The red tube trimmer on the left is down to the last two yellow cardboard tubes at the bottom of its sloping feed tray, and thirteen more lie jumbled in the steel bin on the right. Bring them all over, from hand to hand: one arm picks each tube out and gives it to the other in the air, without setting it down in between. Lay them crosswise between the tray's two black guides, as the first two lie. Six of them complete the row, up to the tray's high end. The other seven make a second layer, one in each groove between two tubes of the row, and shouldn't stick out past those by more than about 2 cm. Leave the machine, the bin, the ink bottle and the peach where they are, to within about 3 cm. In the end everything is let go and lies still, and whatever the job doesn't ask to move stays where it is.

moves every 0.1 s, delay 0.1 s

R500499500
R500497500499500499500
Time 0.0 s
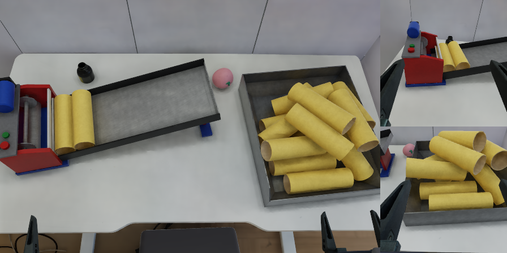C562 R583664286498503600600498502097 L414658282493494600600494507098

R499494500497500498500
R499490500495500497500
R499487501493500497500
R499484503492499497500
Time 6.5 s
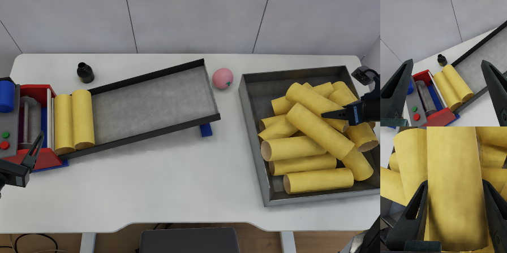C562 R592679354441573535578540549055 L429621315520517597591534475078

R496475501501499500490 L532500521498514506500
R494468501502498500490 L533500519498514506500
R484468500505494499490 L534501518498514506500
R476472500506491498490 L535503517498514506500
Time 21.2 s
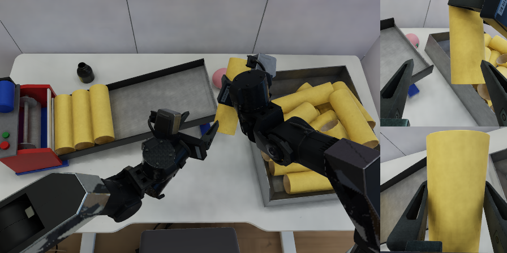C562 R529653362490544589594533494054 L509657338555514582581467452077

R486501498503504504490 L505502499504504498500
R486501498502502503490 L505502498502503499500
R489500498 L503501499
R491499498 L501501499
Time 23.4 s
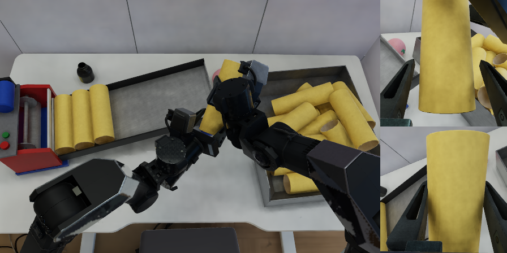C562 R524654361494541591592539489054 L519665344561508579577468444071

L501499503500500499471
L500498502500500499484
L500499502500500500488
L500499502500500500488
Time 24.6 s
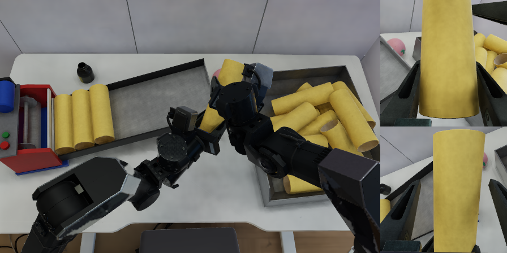C562 R526649354493540591591539489075 L519665345561508579576468444054

R530498488494498495500
R538505495492499494500
R546507501492501494500
R545509503493500494500 L490502503499499501490
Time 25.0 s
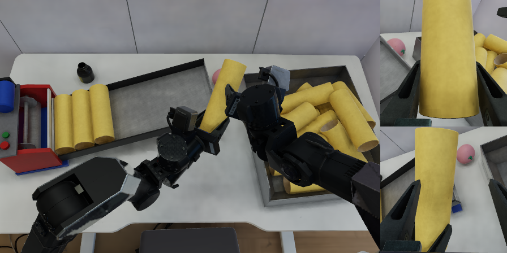C562 R534649351491547588594532492075 L519665345561508579576468444054

R545510504493500494500 L480504505498497502490
R545511504492501494500 L471507508496494503490
R545511504492501494500 L469506508495493504490
R544510504492501494500 L468506508494492505490
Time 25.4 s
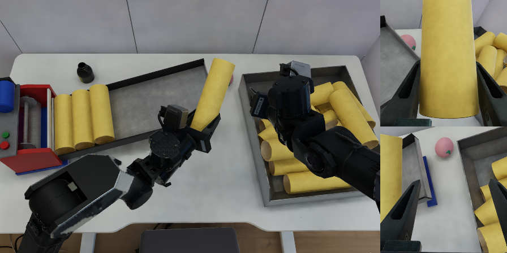C562 R547653352492556582597522494075 L512667347557512581580468449054

R544509505492501495500 L468506508494492505490
R544509505493501495500 L468506507494492505490
R545510505493501494500 L467506507494492505490
R544512504492501494500 L467506507494492505490
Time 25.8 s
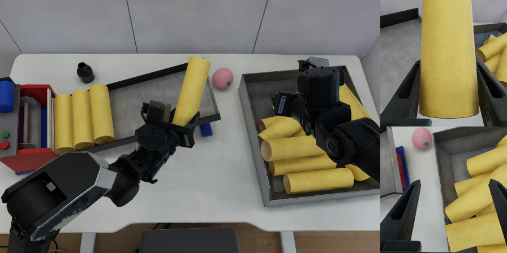C562 R562657353495565576599511497075 L498670350546524586588470462054

R544512504492501495500 L467506508494492505490
R543511504492501495500 L468507508494492505490
R543512503492501494500 L468507508495492505490
R543512503492501494500 L468507507494492505490
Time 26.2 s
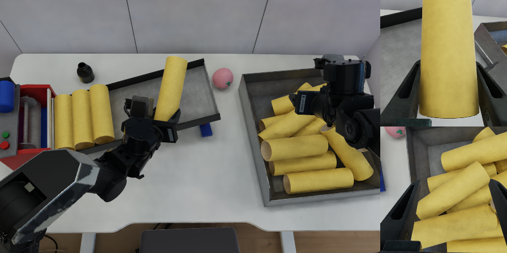C562 R575661355499573569600502500075 L486673353534534588593474474054

R544512502491501495500 L467507507494492505490
R543511502492501495500 L468505507494492504490
R541510502492500495500 L469505507495492504490
R536510501492500495500 L472505507495492505490
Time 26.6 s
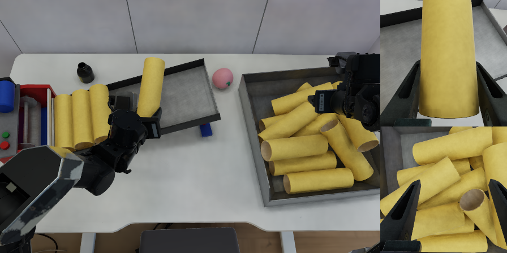C562 R588665357503579561600493505075 L473677355522544587597478486054

R533509501492501495500 L475504506494492505490
R528507500492500495500 L481502505494492505490
R525506500492500495500 L484500505495492504490
R523505500492500494500 L488499504495493504490
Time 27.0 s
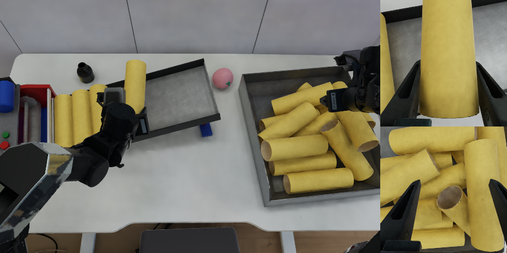C562 R596668358507585553598486510075 L465679357509553584599484499054

R521505499492500494500 L489499503495492505490
R518504499492500494500 L492499503495492504490
R517503498492500494500 L494500502495493504490
R515503499493500495500 L494500502495493505490
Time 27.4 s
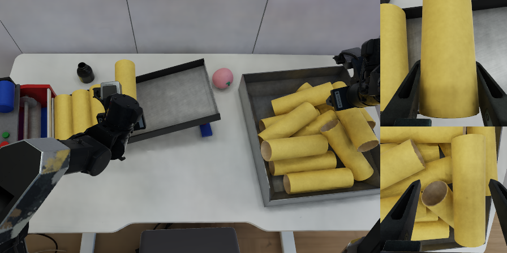C562 R600669358513589544596478516075 L461678357497559581599490511054

R515503499493500495500 L495501502495493505490
R515503498494500496500 L496502502496496504490
R514503498496500497500 L497502501497498502490
R512502498498502498500 L497502500
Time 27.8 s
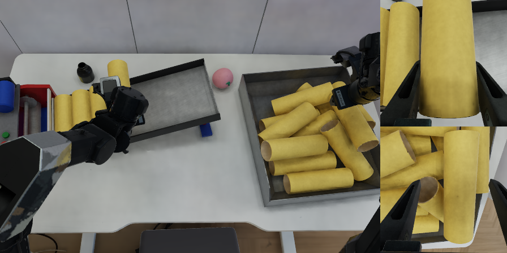C562 R602669359517590539594473521075 L459679358489563576598495519054

R511502497498503499500
R510502497
R509501497
R509501497
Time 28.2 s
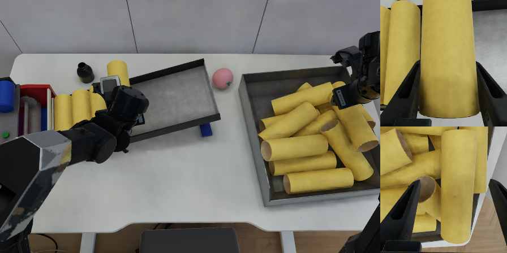C562 R603670359518591538594473521075 L458679358488564576598495519054

R509501497
R507501497
R504501498
R502501499
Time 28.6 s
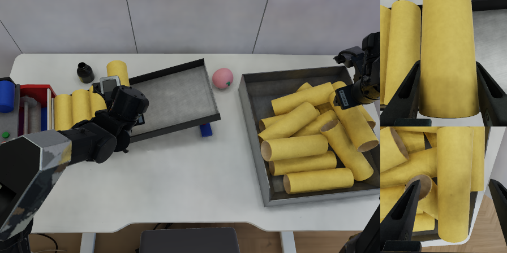C562 R605670358519591537594473520075 L458679358488564576598496519054

hold
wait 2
R503508501 L501510499
R504516502 L501521498502500501490
R506521502 L502532496
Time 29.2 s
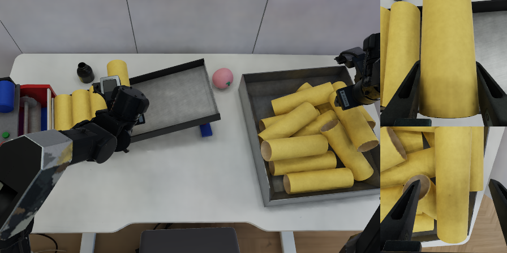C562 R605671359519591537594472519075 L458680359488562577598495520054

R505523501 L502538494501501502490
R506523502 L503532495
R506524502 L502528496
R506524502 L502520497
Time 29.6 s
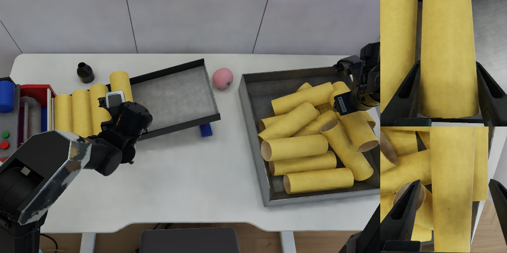C562 R608679360520591537594472519075 L458692358487561578598496520054

R505525502 L502514498
R504520502 L503507498500501500514
R502515501 L502503499500501500507
R501507501501499501466 L502501498
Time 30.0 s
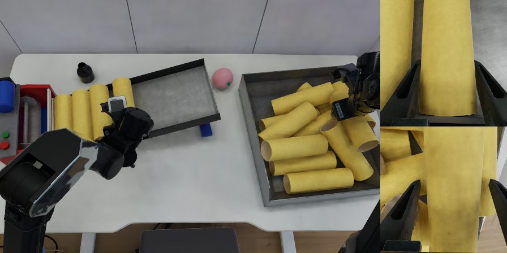C562 R611688360520591536594471518075 L459697358487560579598495520063

R500503501501499501466 L502501498
R499501500501500501480 L502492495
R499500501501500500489 L502482493
R499500501501500500489 L503472491
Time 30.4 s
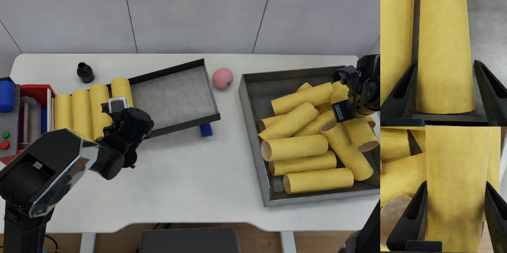C562 R611689360520591537594472519054 L458696356486562577598498520061

R499500501500499500489 L505466491
R499492501 L510467492502504498517
R499485501 L514470493503506497517
R497474502502500501490 L517474493504507497509
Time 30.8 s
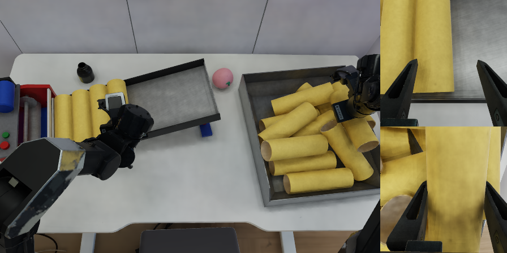C562 R611688360519591536594472519054 L460686353488561578598496518072

R495466502503501501490 L519475493504507496500
R486464503506502503490 L520476493504507496500
R476467504507503505490 L521475493504508497500
R467474503507503506490 L522477492503508497500
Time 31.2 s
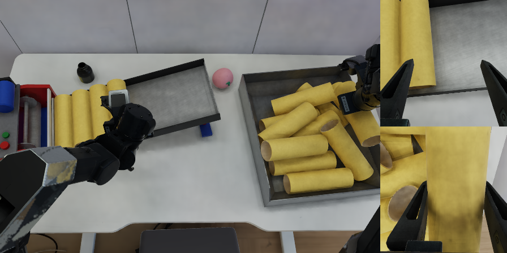C562 R609677360517590539596476512054 L468676351499557582599491508077

R459478505508501507490 L522477493504507497500
R457482504508501507490 L522478493504508497500
R457485502508501506490 L523479493504508497500
R455488503508501506490 L523479493504507496500
